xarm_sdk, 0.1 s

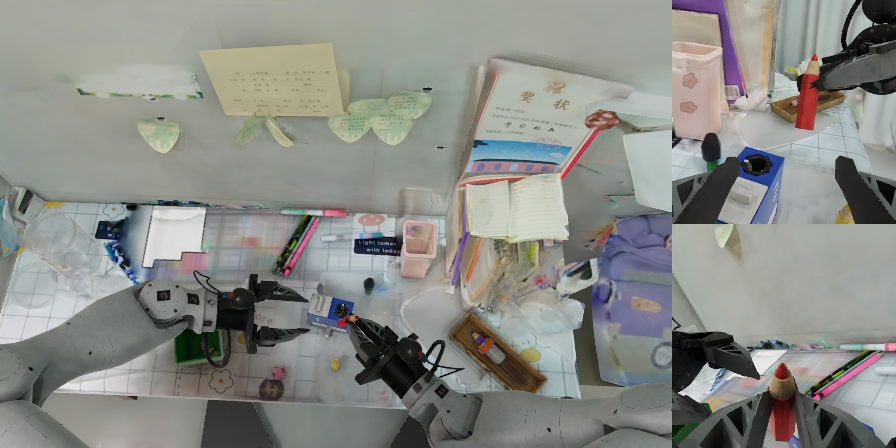R 346 -40 168, 71 70 -12, 61 -68 -40, 15. L 360 50 148, 8 -95 -29, -99 -11 11, 62. Camera 66 -32 1227, 41 2 -91, 4 -100 -1
right.set_servo_cartesian([345.6, -40.1, 168.1, -107.0, -65.1, -29.7])
right.set_gripper_position(155)
left.set_servo_cartesian([359.6, 50.1, 148.3, 159.8, -72.2, -64.2])
left.set_gripper_position(638)

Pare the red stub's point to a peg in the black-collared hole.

right.set_servo_cartesian([346.0, -39.0, 170.9, -100.9, -51.4, -36.5])
right.set_gripper_position(0)
left.set_servo_cartesian([349.8, 49.1, 158.7, 151.8, -73.5, -53.1])
